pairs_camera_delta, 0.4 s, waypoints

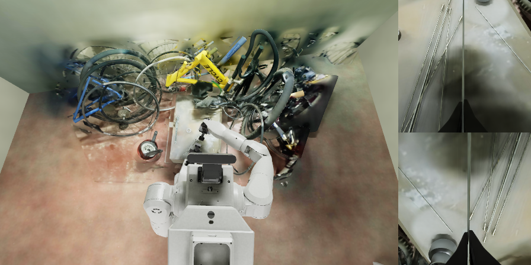R 53 -3 1550, 0 32 95, -92 -37 12, 2. L -9 140 1508, 27 -40 88, 92 37 -12, 2. Camera 1557, 0 -31 -95

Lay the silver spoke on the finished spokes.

R: position x=+0 y=+0 z=+0 rotation rx=+0.1 ry=-0.1 rz=+0.0 grip=+17 | L: position x=+0 y=+3 z=+2 rotation rx=-0.5 ry=+0.1 rz=+0.1 grip=-2
